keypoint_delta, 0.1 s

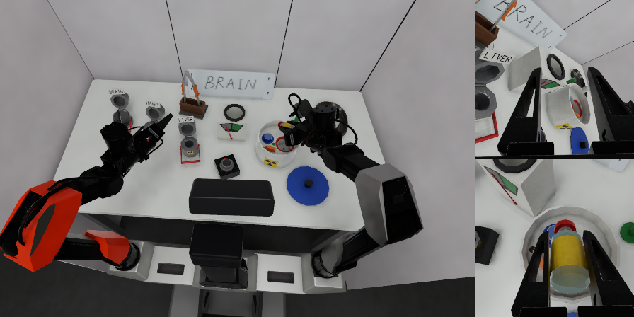R 175 702 496, -49 52 70, 83 3 56, 28. L -198 648 471, 45 15 88, 58 -80 -16, 40. Camera 899, 2 88 48, 100 -2 0

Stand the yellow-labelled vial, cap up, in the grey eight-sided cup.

R451508514491459512442457485 L553518514518481481555491475
